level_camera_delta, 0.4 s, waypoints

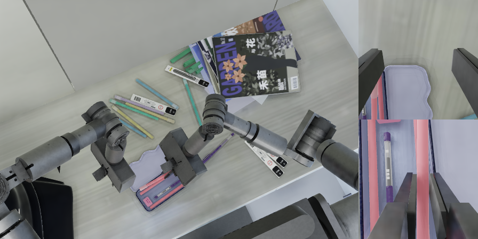R -40 1479 295, -43 87 -25, -51 0 86, 9. L -203 1392 271, -19 97 -13, -58 -1 82, 47. Camera 1535, 0 95 30, 100 0 0

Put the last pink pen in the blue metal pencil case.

R499501483500490500495 L500500500500500500501
